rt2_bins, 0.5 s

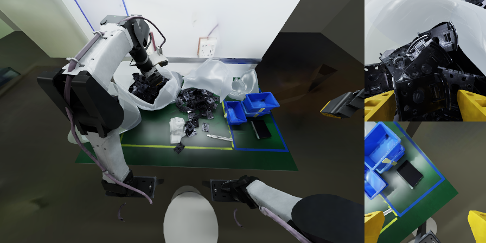R 181 -434 301, 37 -28 -89, -63 -77 -2, 94. L 496 171 184, 37 -4 -93, -72 -65 -26, 66. Camera 43 -1 536, 48 3 -88, 4 -100 -1

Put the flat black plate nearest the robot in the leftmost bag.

0 128 128 128 128 128 128 0 99 108 181 117 121 157 77
